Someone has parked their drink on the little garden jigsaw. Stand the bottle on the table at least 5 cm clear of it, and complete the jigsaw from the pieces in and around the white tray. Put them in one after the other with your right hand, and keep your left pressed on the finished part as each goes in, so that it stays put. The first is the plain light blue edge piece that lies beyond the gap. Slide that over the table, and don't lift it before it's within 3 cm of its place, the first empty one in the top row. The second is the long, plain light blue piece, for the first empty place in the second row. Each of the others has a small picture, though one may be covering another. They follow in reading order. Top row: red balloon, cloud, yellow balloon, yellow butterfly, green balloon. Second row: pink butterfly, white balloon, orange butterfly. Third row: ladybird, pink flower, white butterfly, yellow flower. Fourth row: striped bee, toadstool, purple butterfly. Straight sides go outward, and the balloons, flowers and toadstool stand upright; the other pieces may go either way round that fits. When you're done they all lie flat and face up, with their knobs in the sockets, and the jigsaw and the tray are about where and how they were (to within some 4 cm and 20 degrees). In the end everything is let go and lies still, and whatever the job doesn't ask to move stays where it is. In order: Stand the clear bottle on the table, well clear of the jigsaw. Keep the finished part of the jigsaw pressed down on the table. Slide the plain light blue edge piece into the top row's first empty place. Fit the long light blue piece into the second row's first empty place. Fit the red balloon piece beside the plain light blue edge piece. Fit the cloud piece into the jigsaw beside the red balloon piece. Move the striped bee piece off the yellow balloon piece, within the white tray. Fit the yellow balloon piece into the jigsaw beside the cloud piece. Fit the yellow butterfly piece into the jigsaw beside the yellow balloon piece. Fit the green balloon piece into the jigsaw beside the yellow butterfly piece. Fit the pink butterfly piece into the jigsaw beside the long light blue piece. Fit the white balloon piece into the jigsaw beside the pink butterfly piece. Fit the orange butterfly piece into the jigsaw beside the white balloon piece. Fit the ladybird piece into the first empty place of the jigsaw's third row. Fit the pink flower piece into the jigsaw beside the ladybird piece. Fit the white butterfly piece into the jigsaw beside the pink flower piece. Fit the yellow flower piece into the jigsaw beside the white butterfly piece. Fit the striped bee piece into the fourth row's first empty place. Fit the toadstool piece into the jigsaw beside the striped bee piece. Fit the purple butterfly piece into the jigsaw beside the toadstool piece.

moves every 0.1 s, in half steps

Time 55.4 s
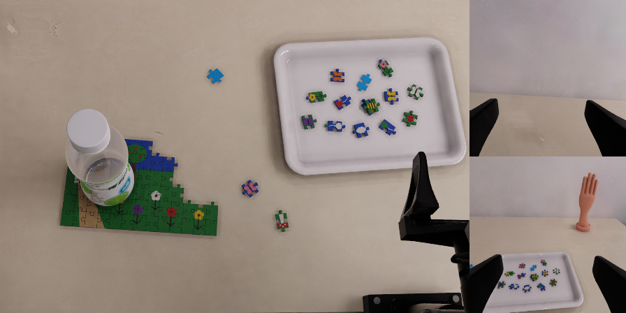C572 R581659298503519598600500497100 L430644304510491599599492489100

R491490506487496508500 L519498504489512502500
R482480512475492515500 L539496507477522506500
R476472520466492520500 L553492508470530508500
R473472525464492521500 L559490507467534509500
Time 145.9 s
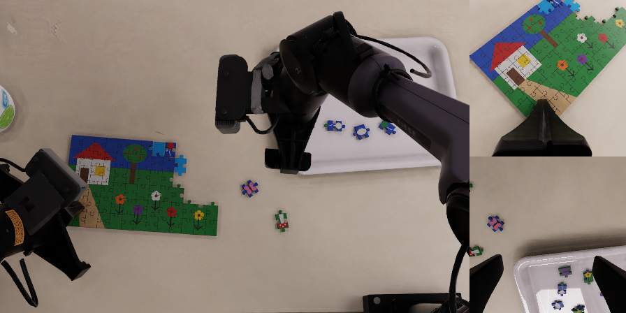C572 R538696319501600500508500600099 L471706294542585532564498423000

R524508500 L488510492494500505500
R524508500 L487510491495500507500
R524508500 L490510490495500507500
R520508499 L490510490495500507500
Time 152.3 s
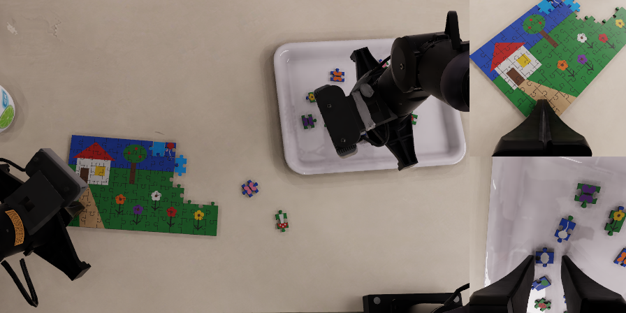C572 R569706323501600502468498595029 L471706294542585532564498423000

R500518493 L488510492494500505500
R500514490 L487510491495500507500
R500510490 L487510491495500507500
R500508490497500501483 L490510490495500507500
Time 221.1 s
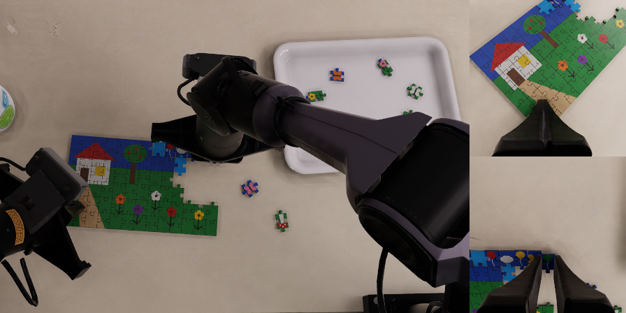C572 R516707311502600499600498493013 L471706294541585532564498423000

L487512491495500507500
R501496503 L488510489495500507500
R501496503 L487510491495500507500
R501496503 L487510491494498505500
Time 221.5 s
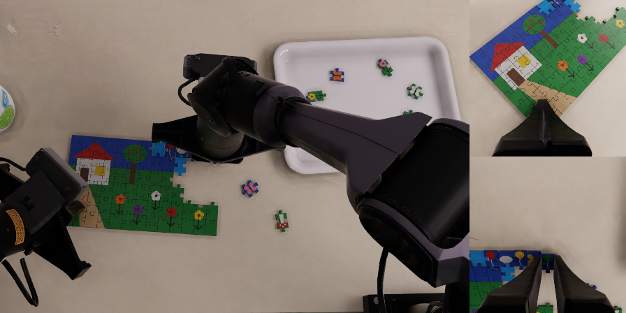C572 R516707311502600499600498492013 L471706294541585532564498423000

R501496503 L487510491494498505500
L488510489494500505500
L488510489495500507500
L488512489495500507500
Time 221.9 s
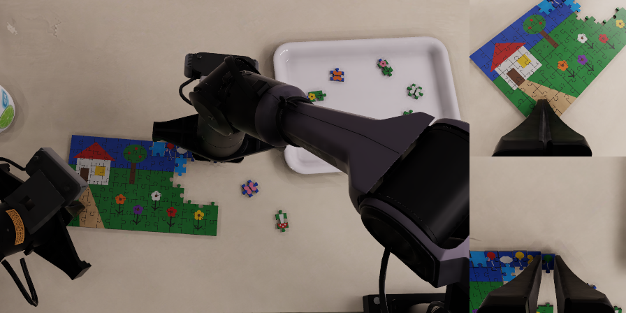C572 R516707312501600500600499492013 L471706294541585532564498423000

L487512491495500507500
L487510491494500505500
L487510491494498505500
L488510489494500505500
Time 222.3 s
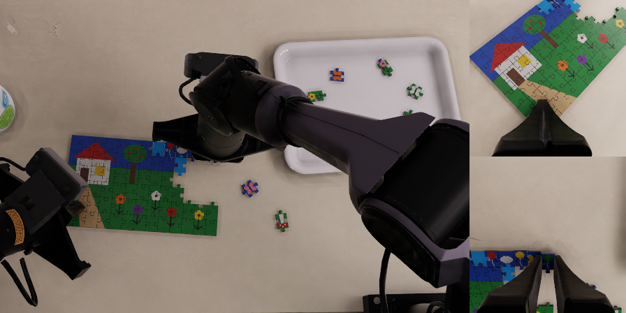C572 R516707312501600500600499492013 L471706294541585532564498423000

L488510489495500507500
L487510491495500507500
R500500500500500500514 L487510491495500507500
R500500500500500500505 L487512491495498507500
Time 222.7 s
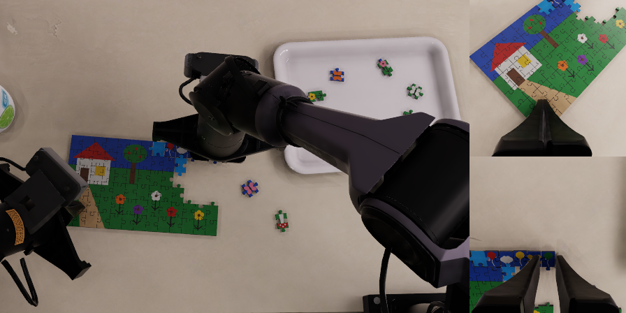C572 R516707312501600500600499492020 L471706294541585532564498423000

L487512491495500507500
L487510491494500505500
L487510491494500505500
L488510489494500505500
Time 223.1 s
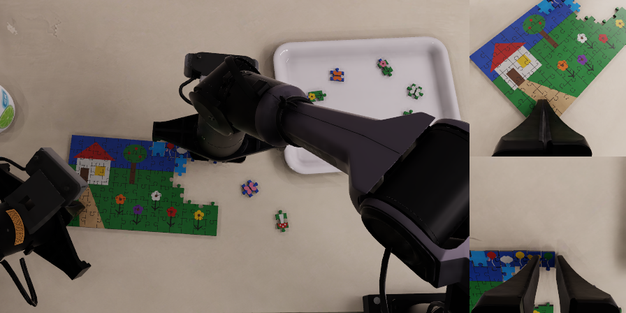C572 R516707312501600500600499492018 L471706294542585532564498423000

L488510489495500507500
R500484500 L488510489495500507500
R500468500 L487510491495498507500
R507464493500484500515 L487510491495498507500
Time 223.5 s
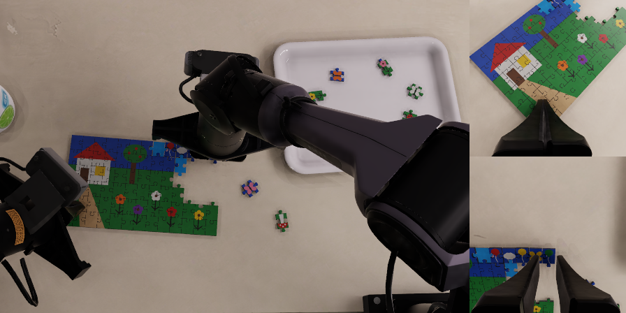C572 R516704312500600500600500493022 L471706294541585532564498423000

R515464486498468499515 L487512491494498505500
R529478472499456497508 L487512491494500505500
R545494456498452496500 L488510489494500505500
R538504463498466496500 L488510489495500507500
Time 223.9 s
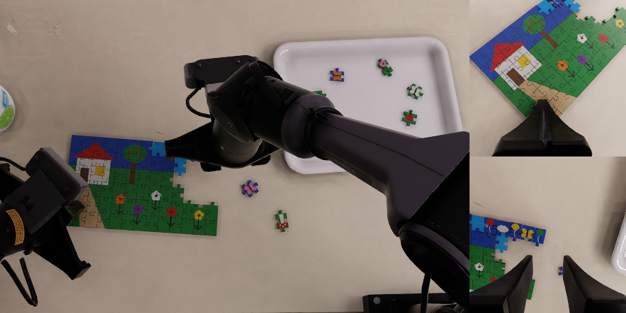C572 R521700307501600499599499516033 L471706294541585532564498423000

R532504468499470497500 L488510489495500507500
R528502473502472501500 L487510491495500507500
R528502473502472501500 L487510491494500505500
R521502480500478500500 L487510491494498505500
